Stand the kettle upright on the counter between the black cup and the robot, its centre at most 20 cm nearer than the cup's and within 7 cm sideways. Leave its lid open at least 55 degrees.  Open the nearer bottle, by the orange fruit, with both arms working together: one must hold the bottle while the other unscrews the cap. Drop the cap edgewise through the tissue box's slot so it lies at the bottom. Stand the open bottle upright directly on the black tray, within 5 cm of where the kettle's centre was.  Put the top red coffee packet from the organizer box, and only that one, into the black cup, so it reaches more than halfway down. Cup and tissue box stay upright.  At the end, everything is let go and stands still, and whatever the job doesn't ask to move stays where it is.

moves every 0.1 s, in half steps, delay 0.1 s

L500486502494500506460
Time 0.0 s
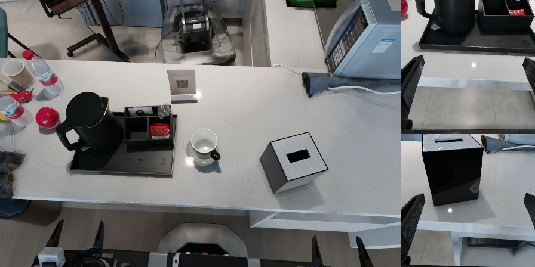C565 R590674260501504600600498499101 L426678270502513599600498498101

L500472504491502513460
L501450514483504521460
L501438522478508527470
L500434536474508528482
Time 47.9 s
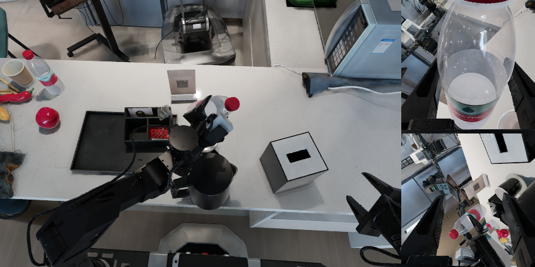C565 R585630283488562578465571439057 L519640334550513586566558453060

R466490528482506533500 L564530460500512508490
R462492528482504533500 L566530460500512508490
R457494526480504531500 L566532460501514510490
R457496522480504531500 L566532460501512510490
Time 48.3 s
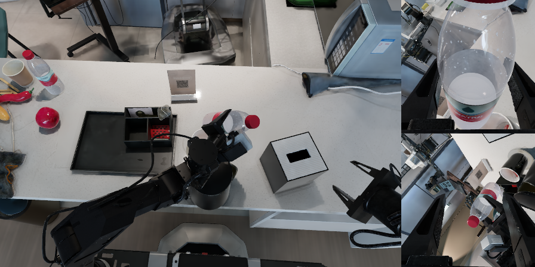C565 R578629288477567570446551433057 L531645326557515581559562448060

R455498523478504531500 L564532460500512508490
R461500518478506527500 L562530460500512508490
R473500514487502517500 L543524476500508506490
R476500509489502513500 L535520480500506506490
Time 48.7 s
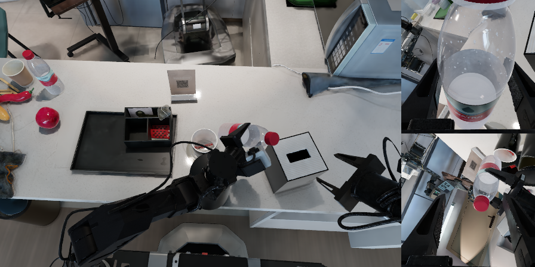C565 R571629292466571562436531429057 L542649319562517576552564444060

R478498507487504515500 L531518482500506506490
R478500509489502513500 L531518480500506506490
R483502511491502511500 L529516482500506504490
R486502505492500508500 L521514487
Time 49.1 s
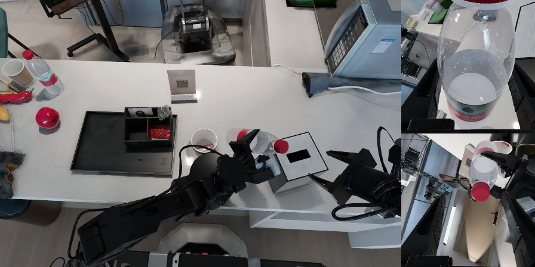C565 R567629293462572558432520430057 L547651317564518574548566442060

R486502505490502509500 L516512491500502504490
R484502505488504509500 L514508491
R482502507488504509500 L514508491500502504490
R482502507490504509500 L514510491
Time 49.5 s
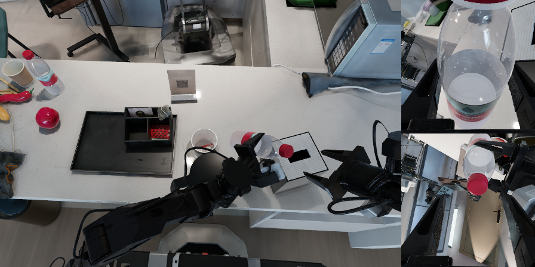C565 R565629294459574554429511431057 L549652315565519573547566441060

R484502507491502511500 L514510491500502504490
R488502505492502508500 L512510493
R494502504 L508506496
L504506498
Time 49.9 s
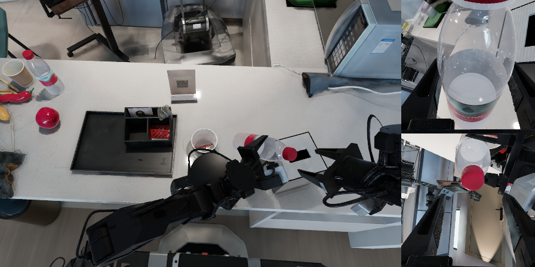C565 R563630295456574551427504431057 L551653314566519572545567441060

L502504500
hold
hold
L500504500
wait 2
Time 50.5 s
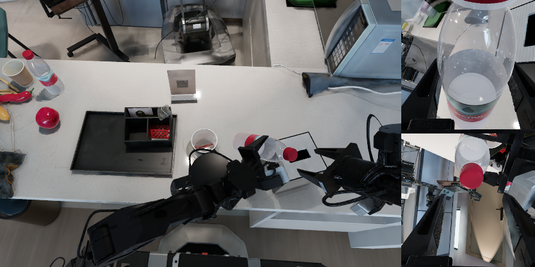C565 R562630295456574551427504431057 L551654314566520573545567441060

hold
R494508506502500500489
R489518515502500500489
R483532521502502500494
R479536523504502500500
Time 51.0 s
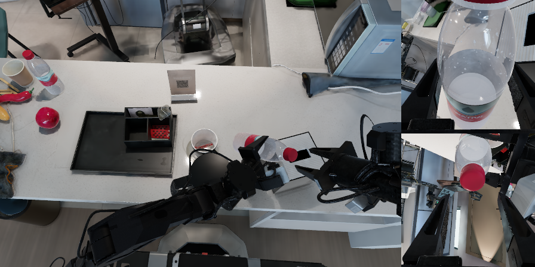C565 R560633299456573553427505432047 L551654314566520573545567441060

R481534519
R483530515
R489522511
R490518509
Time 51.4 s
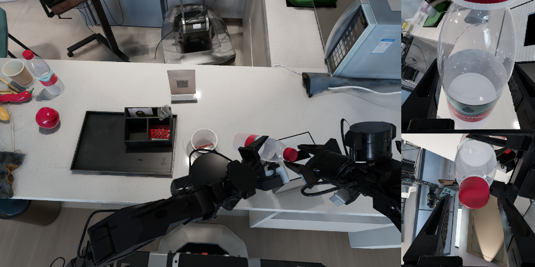C565 R557638302456572553427506432047 L551654314566520573545567441060

R496510504500502498460
R500504500500502498460
R500500500500500500467
R500500500500500500469
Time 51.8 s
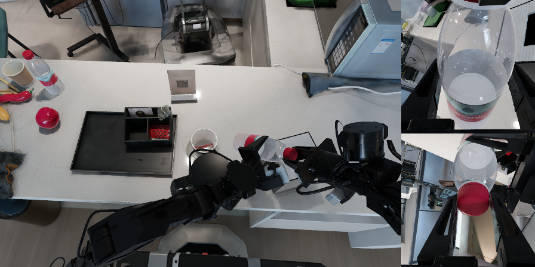C565 R556639303457573554426506433032 L551654314566520573545567441060

R500500500500500500469
R500502500500500500469
R500500500513480485490
R500500500524460471490
R500500500536438456490
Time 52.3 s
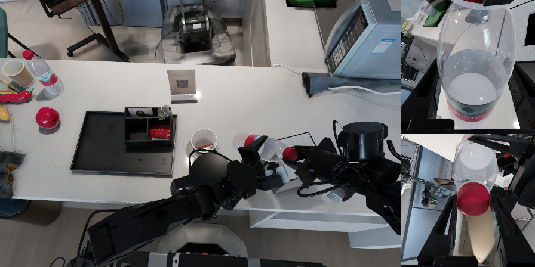C565 R556639303457572554438520424032 L551654314565520573545567441060

R502502500545426445490
R502500500547424443490
R502500500547422443490
R502500500547424443490
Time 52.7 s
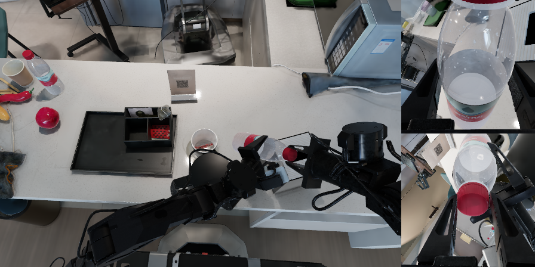C565 R556639302457573553504561420032 L551654314565520573545567441060

R502500500547424443490
R500500500547424443490
R500500502545424443490 L502498498
R500502502545424443490 L504498496
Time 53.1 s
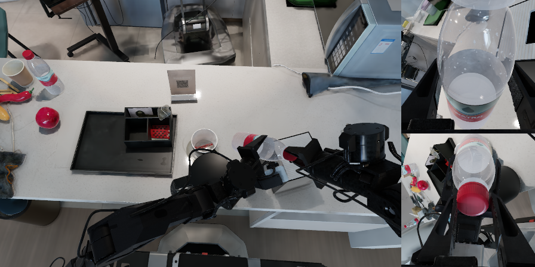C565 R556639302457573554567565465032 L550655315565521573545567441060

R500502504545422443490 L504494494
R498502504547422443490 L504494496
R498502504547422443490 L504494496
R498500504537436454490 L504496496
